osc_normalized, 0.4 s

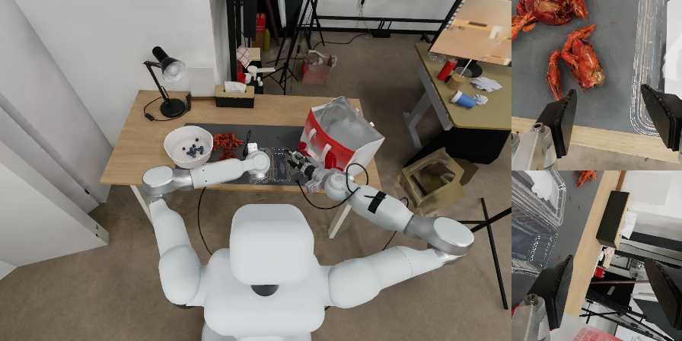R 571 -126 201, 78 50 -37, 24 30 92, 59. L 577 63 73, 44 17 -88, 16 -98 -11, 51. Camera -148 37 1151, 56 -2 -83, 0 -100 2

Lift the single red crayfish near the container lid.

[0.098, 0.042, 0.330, -0.067, -0.229, 0.095, -0.19, 0.042, 0.084, -0.042, 0.093, -0.131, 0.348, 0.00]
